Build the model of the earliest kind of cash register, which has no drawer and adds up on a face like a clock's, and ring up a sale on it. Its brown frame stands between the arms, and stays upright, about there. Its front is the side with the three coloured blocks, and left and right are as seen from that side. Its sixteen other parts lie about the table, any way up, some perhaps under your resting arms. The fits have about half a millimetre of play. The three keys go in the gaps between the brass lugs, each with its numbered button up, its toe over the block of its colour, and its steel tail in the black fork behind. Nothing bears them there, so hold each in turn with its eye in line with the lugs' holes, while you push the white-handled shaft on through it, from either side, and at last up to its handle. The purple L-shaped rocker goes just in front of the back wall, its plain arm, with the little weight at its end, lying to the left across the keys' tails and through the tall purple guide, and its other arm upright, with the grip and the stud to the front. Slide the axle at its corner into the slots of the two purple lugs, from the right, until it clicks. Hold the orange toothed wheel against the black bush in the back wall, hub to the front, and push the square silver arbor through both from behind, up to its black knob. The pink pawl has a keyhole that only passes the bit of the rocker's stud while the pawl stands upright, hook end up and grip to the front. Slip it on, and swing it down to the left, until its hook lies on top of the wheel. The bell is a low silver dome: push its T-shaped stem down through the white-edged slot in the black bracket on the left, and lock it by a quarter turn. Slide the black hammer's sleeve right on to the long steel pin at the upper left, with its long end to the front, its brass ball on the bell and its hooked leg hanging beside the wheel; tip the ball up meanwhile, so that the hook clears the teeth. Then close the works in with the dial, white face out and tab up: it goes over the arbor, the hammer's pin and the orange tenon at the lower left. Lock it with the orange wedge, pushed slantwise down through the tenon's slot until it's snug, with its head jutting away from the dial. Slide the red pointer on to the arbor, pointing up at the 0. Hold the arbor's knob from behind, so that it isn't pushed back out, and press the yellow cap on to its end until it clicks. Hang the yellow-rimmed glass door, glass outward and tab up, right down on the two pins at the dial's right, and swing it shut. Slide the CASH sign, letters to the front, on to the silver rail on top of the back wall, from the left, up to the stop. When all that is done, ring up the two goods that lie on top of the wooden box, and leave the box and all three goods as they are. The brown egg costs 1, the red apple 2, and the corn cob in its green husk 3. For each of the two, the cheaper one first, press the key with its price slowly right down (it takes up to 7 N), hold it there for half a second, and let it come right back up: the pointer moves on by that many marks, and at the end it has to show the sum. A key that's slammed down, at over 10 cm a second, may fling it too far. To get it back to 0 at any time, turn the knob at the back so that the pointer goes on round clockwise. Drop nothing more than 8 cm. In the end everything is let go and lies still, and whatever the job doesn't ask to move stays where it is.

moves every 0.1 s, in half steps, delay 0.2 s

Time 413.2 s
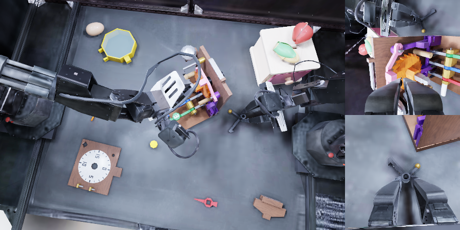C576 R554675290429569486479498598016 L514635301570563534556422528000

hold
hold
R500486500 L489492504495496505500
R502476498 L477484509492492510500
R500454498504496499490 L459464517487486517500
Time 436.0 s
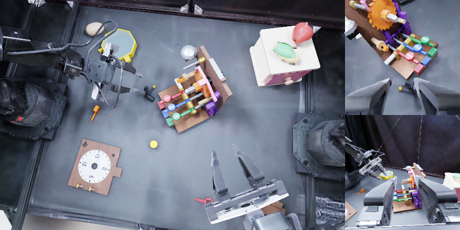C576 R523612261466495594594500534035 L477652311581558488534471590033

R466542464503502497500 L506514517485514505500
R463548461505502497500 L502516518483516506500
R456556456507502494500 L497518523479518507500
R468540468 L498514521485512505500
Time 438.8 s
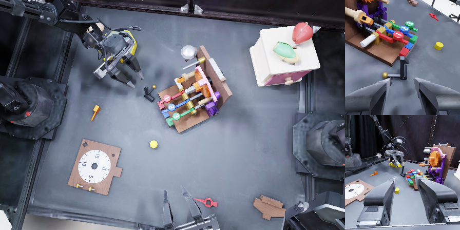C576 R499642239468488594595492532035 L472667316564551442560514579033

hold
hold
hold
L505504497
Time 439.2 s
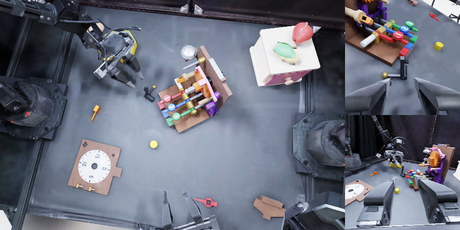C576 R499641239468488594595492531035 L472667316564551442560514579033

L510508492
L519514484
L522516479
L519514484
L515512486
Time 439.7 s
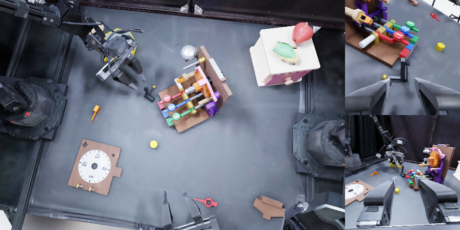C576 R499641239468488594595492531035 L474669315564550442560514579033

L514512489
L514510489
L510506492
L509506492
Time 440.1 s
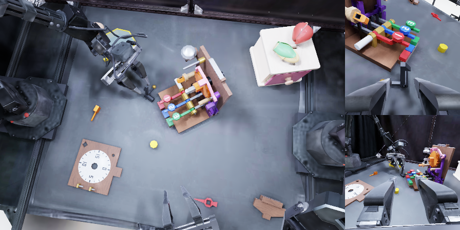C576 R499641239468488594595492531035 L477671312564550442560514579033

L509508492
L510508490
L509508492
L505506495
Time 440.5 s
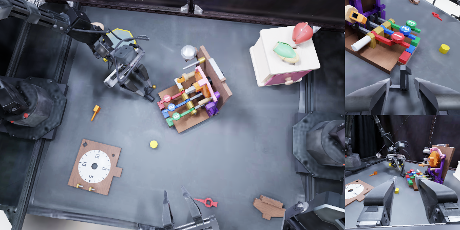C576 R499641239468488594595492531035 L479672311564550442560514579033

hold
hold
hold
hold
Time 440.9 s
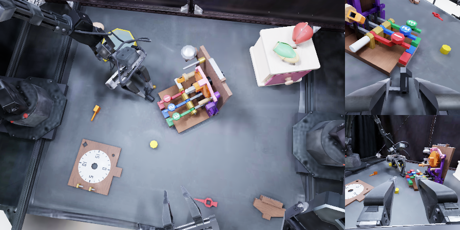C576 R499641239468488594595492531035 L480673310564551442560514579033

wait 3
L500500500500500500466
L500500500500500500466
L500498500500500500480
L498500500500500502495
L500500500500500500495
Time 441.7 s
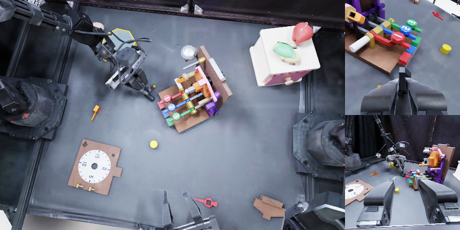C576 R499641239468488594595492531035 L480673310564551442560514579006

L500498500502502500495
hold
hold
hold
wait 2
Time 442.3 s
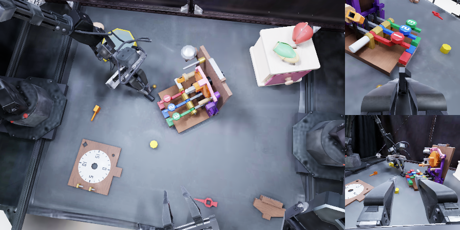C576 R499641239468488594595492531035 L480673310563551442561513578005

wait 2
L500488500
R500500500502500500500 L500478500
L499458496
L500442490499502494495
L493438469499506486495
L487438450497510478495
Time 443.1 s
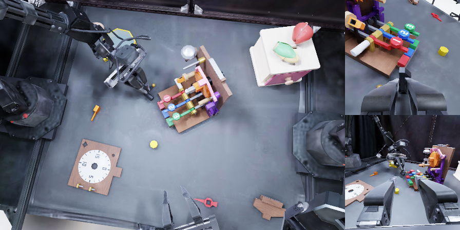C576 R499641239468488594595492531035 L480669310563551442561513578005

L487460458498508482495
L485464452496508480495
L483464442495510477495
L486466444495510478495
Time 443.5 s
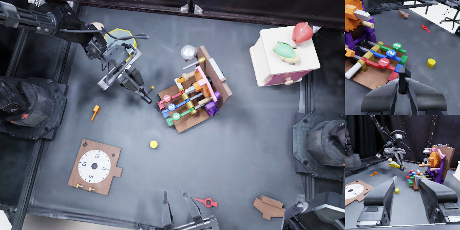C576 R499641239468488594595492531035 L479659304565545439566506575005

L488466437495510477495
L491462432496510470495
L493474448495508478495
L500478451495506477495
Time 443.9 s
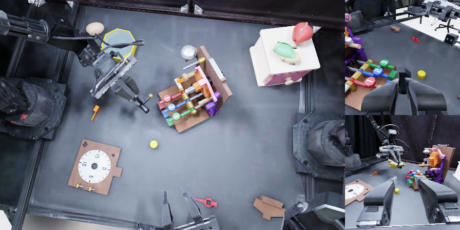C576 R499641239468488594595492531035 L477652294567534434571495570005

L507478449496506470495
L515482437495506466495
L521490434495506466495
L525492437495506466495
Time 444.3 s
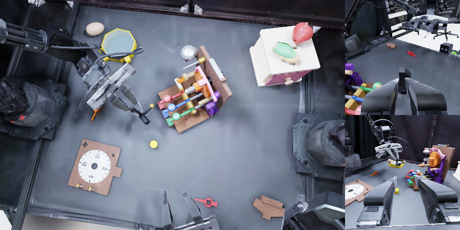C576 R499641239468488594595492531035 L478646284569521430573480566005

L525494437495506466495
L526492439494506464495
L532490440494506464495
L532488442494506464495
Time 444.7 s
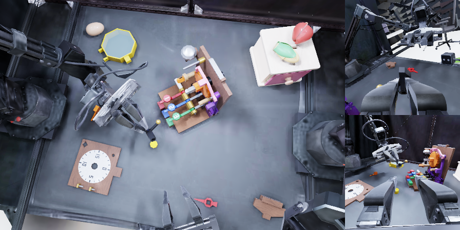C576 R499641239468488594595492531035 L483644273568505427570464562005

L529490447495506466495
L521496465497502476495
L518498471498502482495
L517498476499502484495
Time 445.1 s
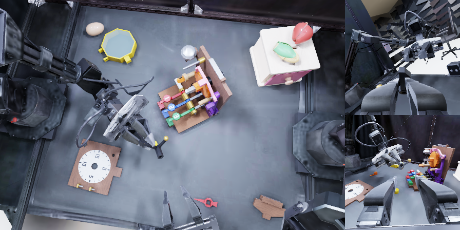C576 R499641239468488594595492531035 L488641262564489424563449559005

L517496476496502482495
L513498477497502486495
L511498483498502490495
L507502492
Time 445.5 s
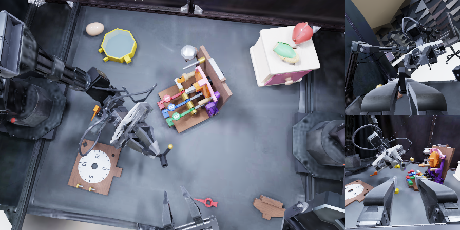C576 R499641239468488594595492531035 L490640257561482423557443558005

L507502494499500494495
L507504492499500494495
L508502490498500492495
L508502488497500495495
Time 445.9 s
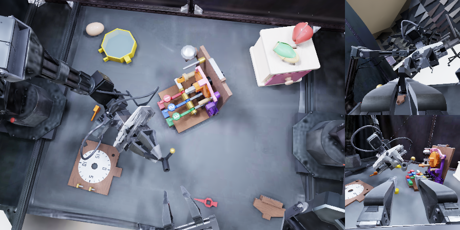C576 R499641239468488594595492531035 L492639255559479422555440558005

L507502492497500495495
L503504495
L502506500
L503506503
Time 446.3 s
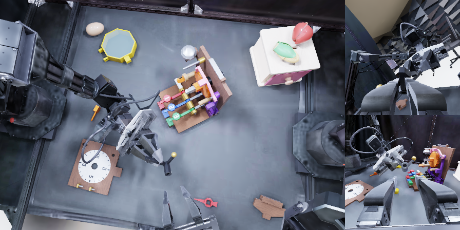C576 R499641239468488594595491531035 L492639253557476422553438558005

L502506502
L500506502
L500506502
L502504502
hold
